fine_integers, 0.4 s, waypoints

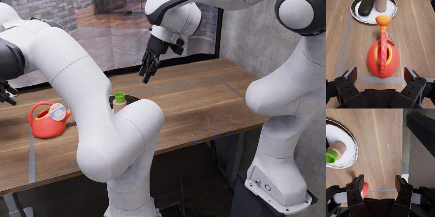R 393 60 289, 7 41 -91, -99 17 0, 55. L 606 523 183, -1 -64 -77, -100 2 0, 81. Camera -528 386 760, 77 -34 -53, -40 -92 1
39292,5998,28892,-17959,21284,3994,5491,60560,52304,18341,18009,-18282,6506,8094

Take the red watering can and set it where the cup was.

39278,5973,28876,-17959,21285,3993,5480,59867,52311,19132,18052,-18091,6484,8072
